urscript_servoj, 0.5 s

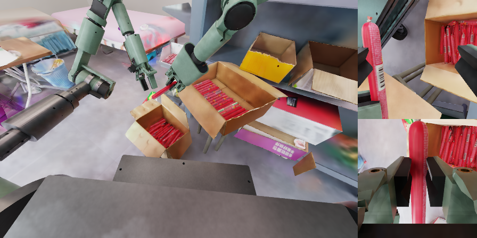R joints 46 86 -29 -87 113 34 134, 534 77 557, 39 47 -79, -48 -63 -61, 14. L joints 6 83 -71 -63 -93 129 142, 519 164 541, -46 -34 -82, 51 65 -56, 75. Torso joints 0. Base. Head 5 52. Camera 108 5 876, 61 6 -79, 9 -100 0
servoj([0.8019, 1.5004, -0.5076, -1.5102, 1.9750, 0.5887, 2.3352]) # right
rq_move(209) # right
servoj([0.1051, 1.4549, -1.2389, -1.1036, -1.6172, 2.2534, 2.4849]) # left
rq_move(1) # left
set_torso([0.000])
set_base([0.000, 0.000, 0.0000])
set_head([0.0875, 0.9059])

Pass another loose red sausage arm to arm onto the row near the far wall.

servoj([0.8525, 1.4523, -0.5987, -1.4860, 1.9838, 0.6830, 2.3829]) # right
rq_move(255) # right
servoj([0.3344, 1.4660, -0.9926, -1.5571, -1.2933, 2.1786, 2.3837]) # left
set_base([0.000, 0.000, 0.0002])
set_head([0.0848, 0.9039])
